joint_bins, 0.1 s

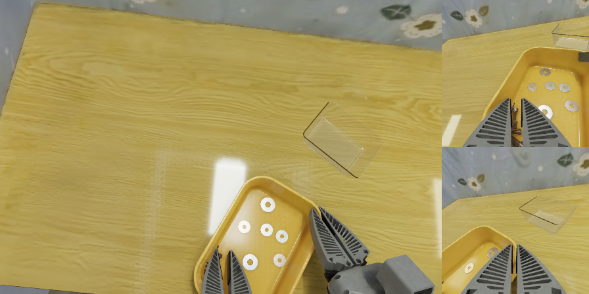R joints -124 2 -5 -157 5 -49 5, 376 -127 59, 81 22 -54, 12 -97 -23, 7. L joints 114 13 45 -155 4 62 41, 311 48 40, 76 -2 -65, -16 -97 -16, 19. Camera 341 87 655, 28 -7 -96, -5 -100 6

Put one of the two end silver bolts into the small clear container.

128 128 128 128 128 128 128 4 127 125 127 129 127 131 127 40
